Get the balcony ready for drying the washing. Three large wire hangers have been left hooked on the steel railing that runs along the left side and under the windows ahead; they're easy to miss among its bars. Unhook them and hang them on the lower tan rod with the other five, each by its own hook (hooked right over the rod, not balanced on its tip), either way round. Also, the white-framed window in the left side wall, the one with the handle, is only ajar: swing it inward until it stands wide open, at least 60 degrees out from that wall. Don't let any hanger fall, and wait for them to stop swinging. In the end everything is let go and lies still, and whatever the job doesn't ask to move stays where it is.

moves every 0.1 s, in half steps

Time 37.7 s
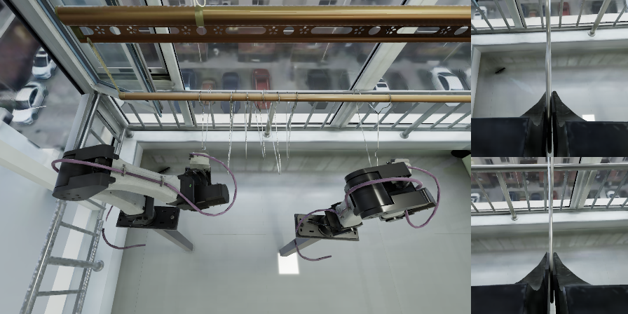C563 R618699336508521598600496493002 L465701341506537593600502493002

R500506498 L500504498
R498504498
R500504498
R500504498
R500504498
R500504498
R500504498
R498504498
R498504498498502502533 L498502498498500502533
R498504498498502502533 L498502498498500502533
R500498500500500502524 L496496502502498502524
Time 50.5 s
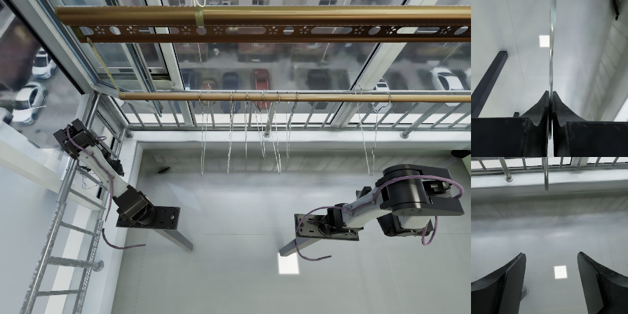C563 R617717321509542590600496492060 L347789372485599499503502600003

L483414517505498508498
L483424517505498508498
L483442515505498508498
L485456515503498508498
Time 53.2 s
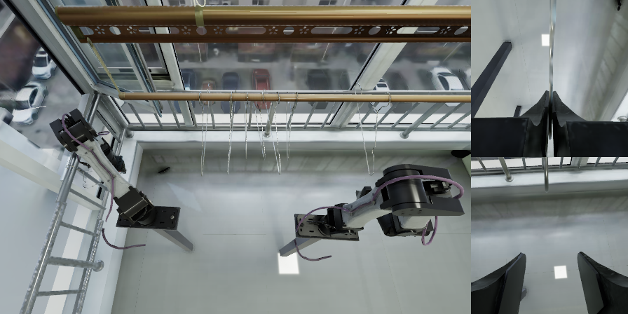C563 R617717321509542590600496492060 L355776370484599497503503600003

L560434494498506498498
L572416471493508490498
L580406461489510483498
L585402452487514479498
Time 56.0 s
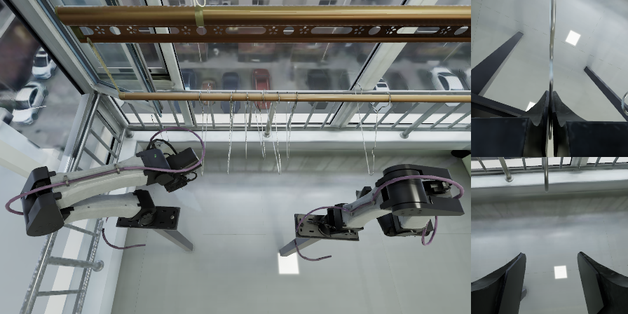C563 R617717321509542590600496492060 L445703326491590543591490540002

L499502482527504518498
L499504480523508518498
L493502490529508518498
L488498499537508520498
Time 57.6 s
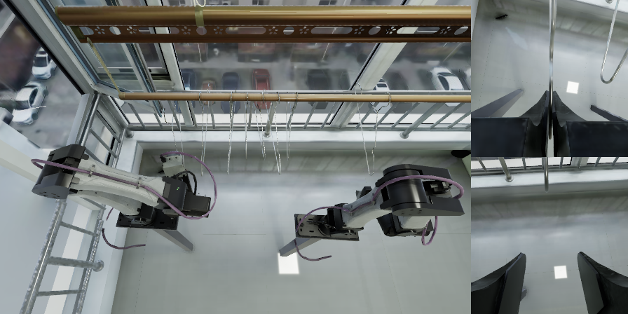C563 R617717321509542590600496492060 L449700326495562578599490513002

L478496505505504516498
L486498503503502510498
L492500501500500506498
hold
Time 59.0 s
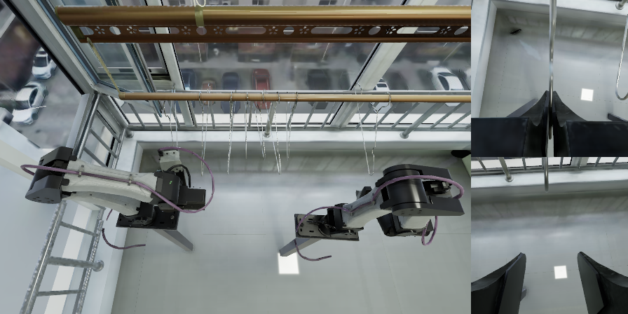C563 R617717321509542590600496492060 L443697331492558581599500510002

L495480542496506498498
L507482544492508499498
L517492541490508497498
L525500536485510493498
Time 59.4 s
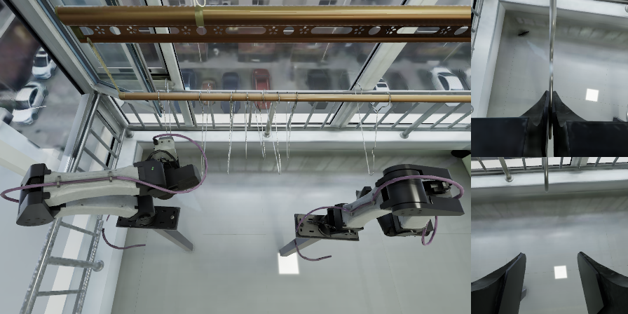C563 R617717321509542590600496492060 L438694338487560579599504513002

L532514528487512489498
L536524522489512485498
L541518515493512482498
L543514511497510478498
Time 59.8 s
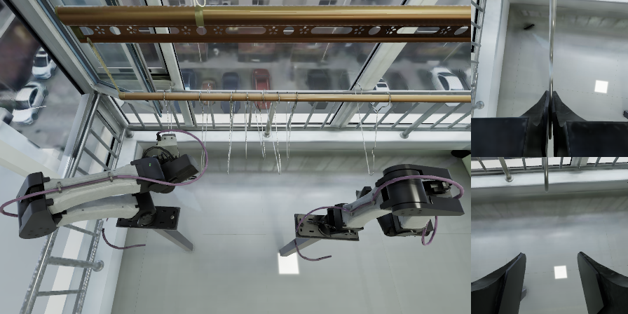C563 R617717321509542590600496492060 L437698340487564576599509510002

L543510509499508478498
L539514507501504478498
L537508510501502478498
L534512506501502478498
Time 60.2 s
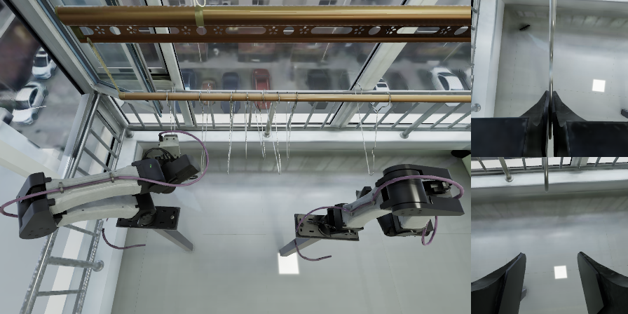C563 R617717321509542590600496492060 L439699341489564576599508508002

L530514502499502480498
L528518498499502482498
L526514498497502482498
L524512498497500482498
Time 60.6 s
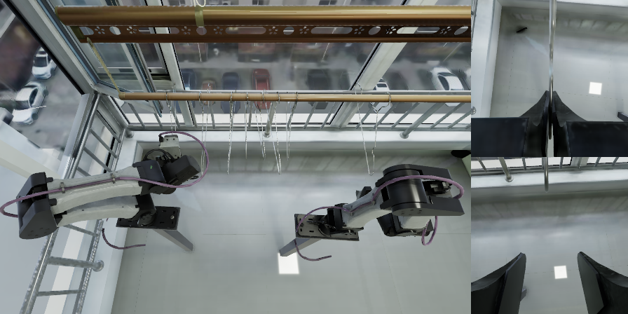C563 R617717321509542590600496492060 L440700342490563577600505508002

L524510496495500482498
L524510496495500484498
L524510496495500484498
L524510496495500484498
L522510495495500484498
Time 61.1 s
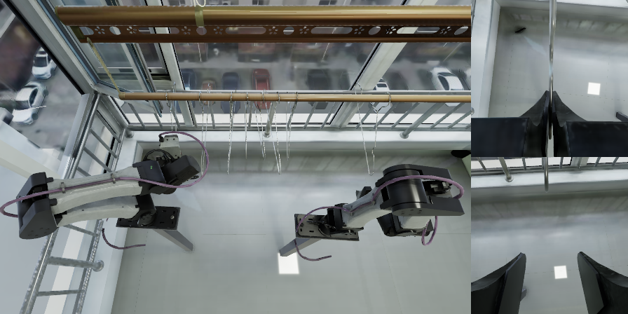C563 R617717321509542590600496492060 L440700342491562578600504508002

L518510495493500486498
L514508493493500490498
L508506493494502494498
L504506494
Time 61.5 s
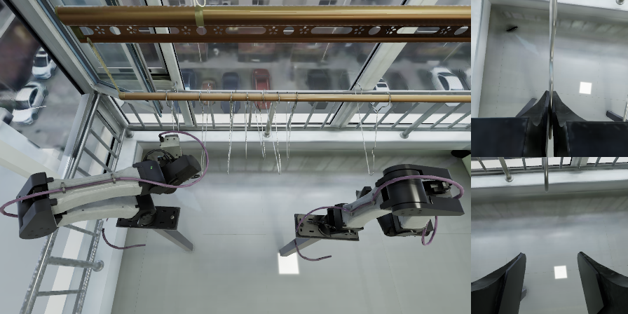C563 R617717321509542590600496492060 L443700342495563578600498508002

L500506494
L499506492
L497506492
L497506492
L496506494496502502533
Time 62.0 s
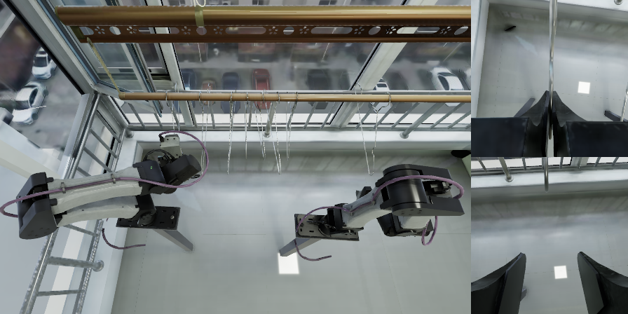C563 R617717321509542590600496492060 L443701342496564577600497508006

L496506494496502502533
L494500498500500504523
L497484512508498501500
L499480516512496501500
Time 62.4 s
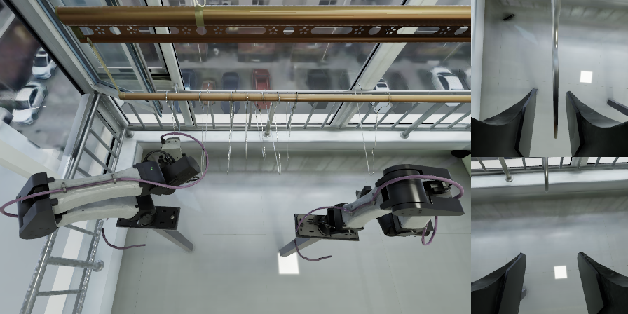C563 R617717321509542590600496492060 L443704339497569573600499506034

L499480516512496501500
L501476508508496501500
L502470500506496500500
L506450472494498496513
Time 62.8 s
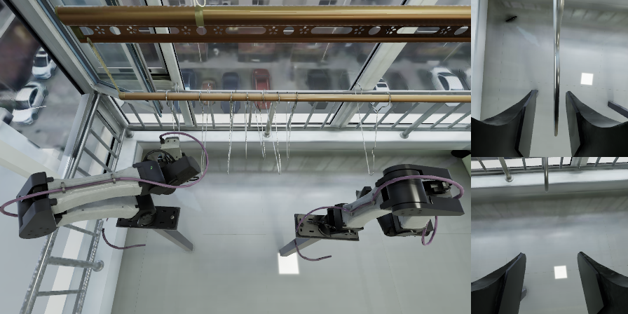C563 R617717321509542590600496492060 L443702339496568573600499507037

L508434445486498497513
L503426426478496497519
L492432412470494500511
L477458425470492506509
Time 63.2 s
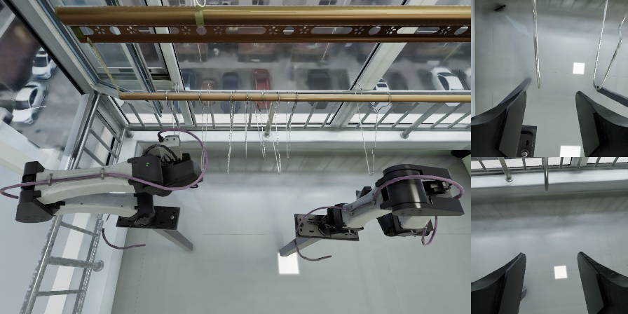C563 R617717321509542590600496492060 L448689329502573568600494504058

L470476444475490510500
L470494464483490509500
L478500477488494507500
L489500485492498505500
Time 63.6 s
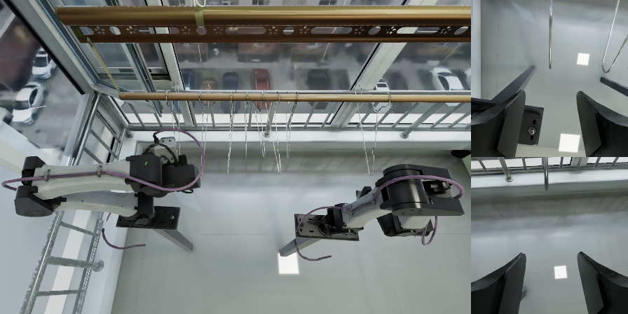C563 R617717321509542590600496492060 L445687325498577563600497508060

L495498488494500502500
L497498490494500502500
L499498490494500502500
L499498492
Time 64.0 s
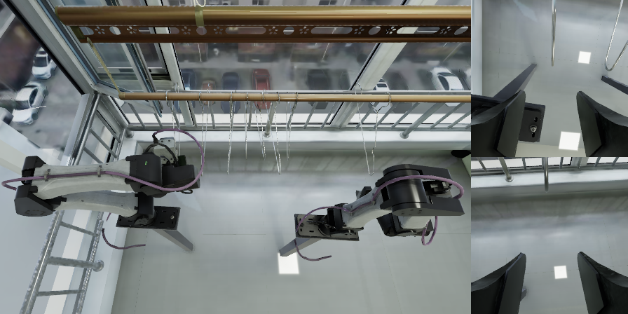C563 R617717321509542590600496492060 L444687324497578562600497508060

L500500494
hold
hold
hold
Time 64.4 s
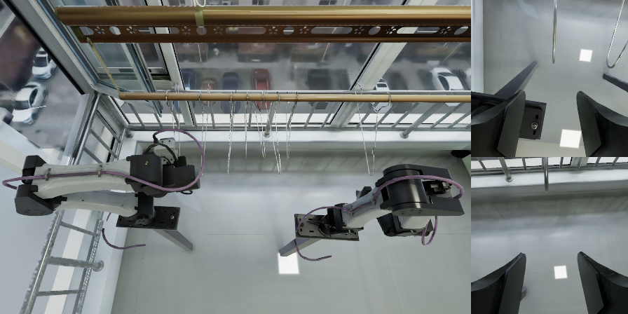C563 R617717321509542590600496492060 L444687323496579561600498508060

hold
hold
hold
hold
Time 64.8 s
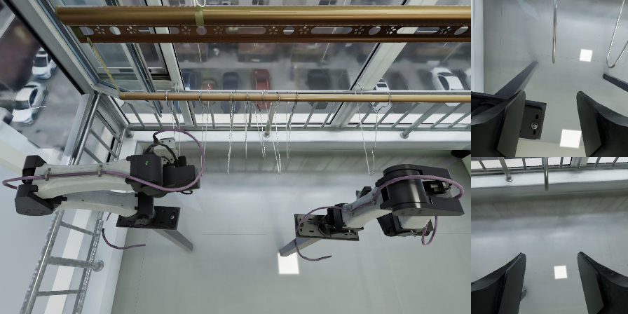C563 R617717321509542590600496492060 L444687323496579561600498508060

hold
hold
hold
hold
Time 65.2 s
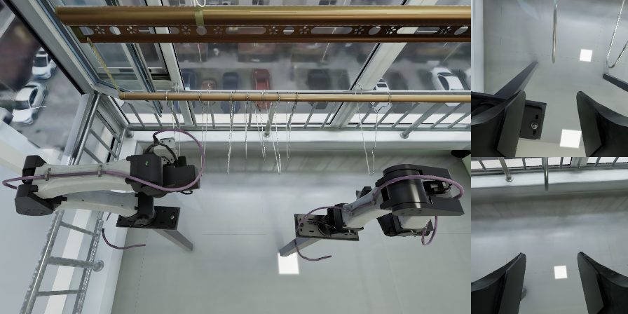C563 R617717321509542590600496492060 L444687323496579561600498508060

hold
hold
hold
hold
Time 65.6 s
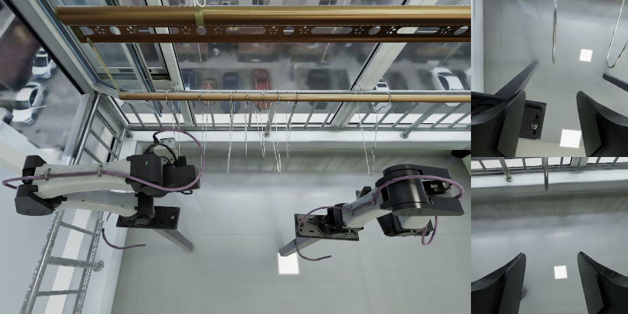C563 R617717321509542590600496492060 L444687323496579561600498508060

done
